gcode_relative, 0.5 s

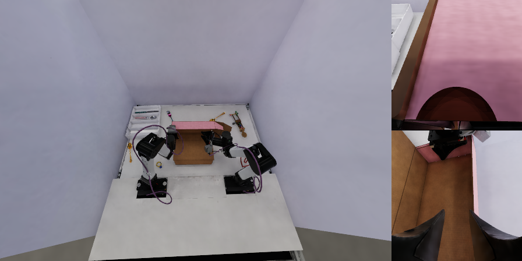R 304 -55 160, 33 94 -12, 29 2 96, 37. L 407 169 76, 100 0 -9, 0 -100 0, 8. Camera -167 16 957, 54 -3 -84, -3 -100 1

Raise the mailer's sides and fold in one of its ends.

T1 G91 G1 X-16.4 Y-46.8 Z25.5 A2.5 B16.6 C-8.9 S35.9
T2 G91 G1 X-16.8 Y1.6 Z3.7 A0.8 B13.5 C0.2 S0.0
